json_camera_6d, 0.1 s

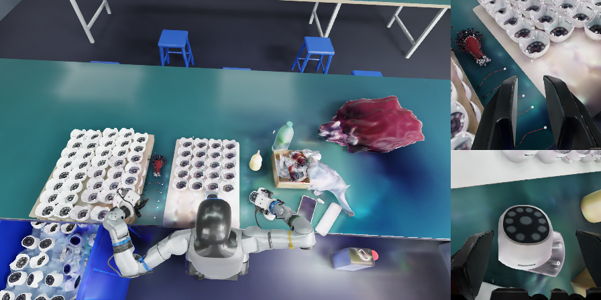R 168 237 1155, -48 -17 86, 38 -92 3, 74. L -347 206 1010, 43 -32 84, 80 56 -19, 22. Camera 1181, 3 -54 -84
{"right": {"position": [0.168, 0.237, 1.155], "rotation": [-0.788, -0.342, -0.512, 0.380, -0.924, 0.033], "gripper": 0.074}, "left": {"position": [-0.347, 0.206, 1.010], "rotation": [0.413, -0.761, -0.500, 0.803, 0.564, -0.194], "gripper": 0.022}}

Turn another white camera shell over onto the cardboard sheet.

{"right": {"position": [0.170, 0.237, 1.158], "rotation": [-0.776, -0.359, -0.518, 0.382, -0.922, 0.068], "gripper": 0.075}, "left": {"position": [-0.347, 0.206, 1.010], "rotation": [0.414, -0.760, -0.500, 0.802, 0.565, -0.194], "gripper": 0.021}}
